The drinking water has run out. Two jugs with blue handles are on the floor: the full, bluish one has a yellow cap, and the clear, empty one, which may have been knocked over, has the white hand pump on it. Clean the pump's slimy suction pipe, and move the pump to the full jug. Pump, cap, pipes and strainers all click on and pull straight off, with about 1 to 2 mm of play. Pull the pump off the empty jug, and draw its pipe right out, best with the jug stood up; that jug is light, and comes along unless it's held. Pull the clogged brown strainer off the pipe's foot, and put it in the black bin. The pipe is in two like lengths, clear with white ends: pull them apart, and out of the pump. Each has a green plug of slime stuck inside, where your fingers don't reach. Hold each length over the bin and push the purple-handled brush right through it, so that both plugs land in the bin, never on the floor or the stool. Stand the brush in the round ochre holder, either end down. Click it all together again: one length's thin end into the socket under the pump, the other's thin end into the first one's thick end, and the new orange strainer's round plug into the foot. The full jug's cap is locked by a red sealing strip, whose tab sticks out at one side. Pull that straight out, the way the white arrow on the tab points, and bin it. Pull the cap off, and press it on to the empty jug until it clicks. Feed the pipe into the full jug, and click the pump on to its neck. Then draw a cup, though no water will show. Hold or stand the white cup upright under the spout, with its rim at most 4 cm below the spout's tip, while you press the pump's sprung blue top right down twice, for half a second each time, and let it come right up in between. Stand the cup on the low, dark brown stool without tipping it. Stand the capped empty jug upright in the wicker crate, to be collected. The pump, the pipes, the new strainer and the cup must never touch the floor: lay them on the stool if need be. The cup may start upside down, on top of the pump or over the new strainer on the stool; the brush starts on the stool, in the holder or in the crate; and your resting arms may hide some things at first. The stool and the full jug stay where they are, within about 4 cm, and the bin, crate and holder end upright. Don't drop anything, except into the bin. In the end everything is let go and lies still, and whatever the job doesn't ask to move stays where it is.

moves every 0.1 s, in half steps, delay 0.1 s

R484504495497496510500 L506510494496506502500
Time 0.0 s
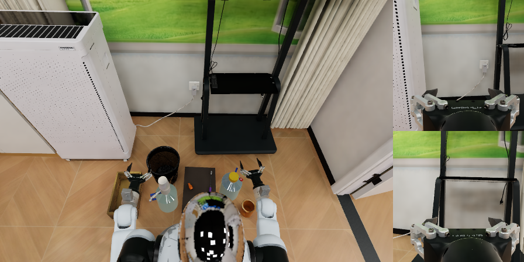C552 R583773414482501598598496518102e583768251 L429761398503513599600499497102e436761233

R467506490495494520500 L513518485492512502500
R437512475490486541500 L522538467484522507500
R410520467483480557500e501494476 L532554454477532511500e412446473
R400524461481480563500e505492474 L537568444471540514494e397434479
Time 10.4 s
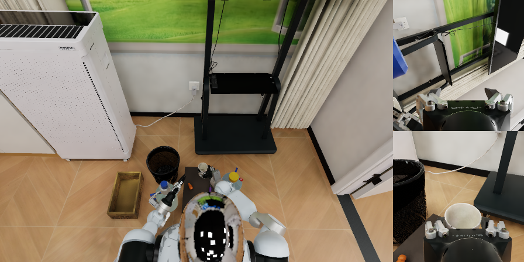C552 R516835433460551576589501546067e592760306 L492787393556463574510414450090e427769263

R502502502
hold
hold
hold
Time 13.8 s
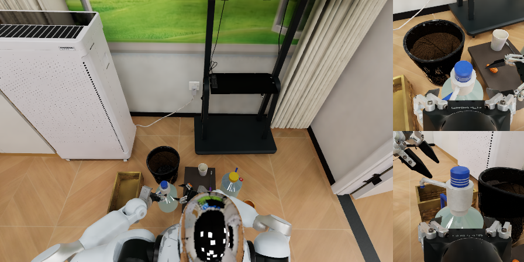C552 R473827381417548530534500594085e599757305 L451810375519577561595501469095e378721265

hold
hold
hold
hold
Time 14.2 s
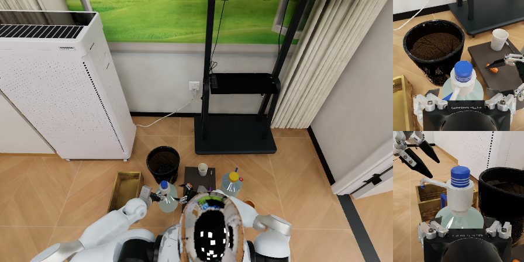C552 R472827381417548530534500594085e599757305 L451810375519577561595501468095e378721266

hold
hold
hold
R478510505 L505514512
R458520510 L509528524
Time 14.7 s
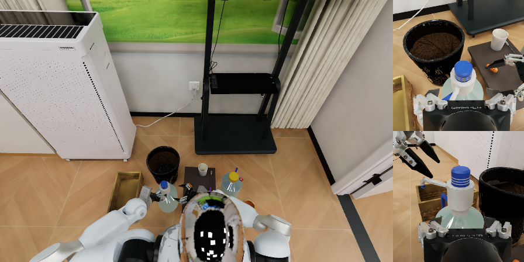C552 R472828381417548530534500594085e598758306 L451810375519577561595501468095e378722266

R435532517498500502500 L514548535
R429542526 L516558545e528558537
R445538523 L517562547e526552545
R465528516 L515558547
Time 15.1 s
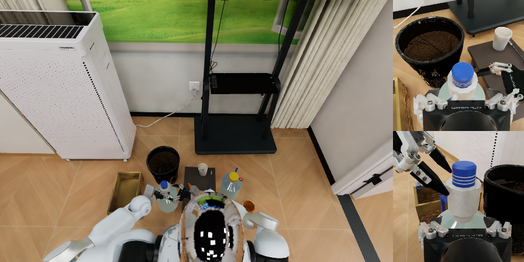C552 R460834384417547529533501594085e586761309 L455819382520577561595501468095e383732270

R489522513 L514546533
R496516506 L507534524
R502512502 L503518512498500500460e501500522
R504510498 L500508504498500500460e491488521
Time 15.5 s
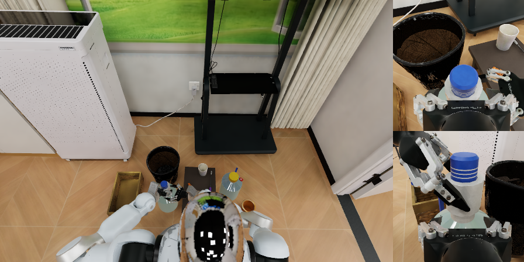C552 R457838385417547529534501594085e581762311 L457827389520577561595501469091e388739275

R504508496 L498502502500502502468
R504510494 L498502498500502500487
R504508494 L498502498500500500487
R502506496 L498502498500500500487
